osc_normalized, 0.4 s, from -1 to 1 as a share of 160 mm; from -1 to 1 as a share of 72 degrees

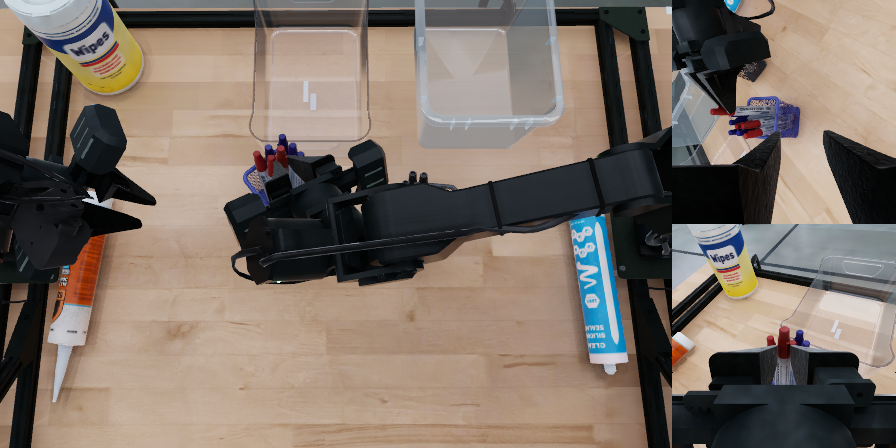R 63 67 167, 69 45 -57, 45 -88 -14, 13. L -6 219 225, -2 -66 -75, -61 60 -52, 29. Camera -147 8 773, 22 0 -98, -1 -100 0

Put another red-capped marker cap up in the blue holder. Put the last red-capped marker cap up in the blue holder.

[0.001, -0.006, -0.193, -0.001, -0.006, 0.002, 0.37, 0.000, 0.000, 0.000, 0.000, 0.000, 0.000, 0.24]
